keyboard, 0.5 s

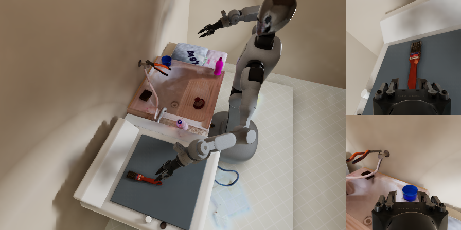R 218 973 1425, -89 42 -18, -20 0 98, 49. L -89 1046 294, -73 63 -27, 8 48 88, 44. Camera 1261, 0 84 55, 100 0 0

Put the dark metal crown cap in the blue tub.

L> a16 r5 i1 j3
